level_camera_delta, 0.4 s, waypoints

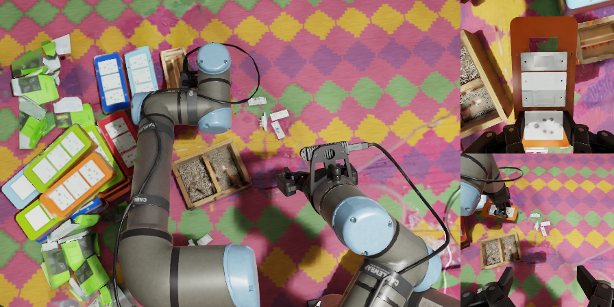R 166 883 181, -8 87 48, 99 0 16, 87. L -35 1181 426, -2 100 1, -1 -1 100, 54. Camera 1315, 0 97 23, 100 0 0

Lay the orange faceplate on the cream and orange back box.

L477506567500443500460
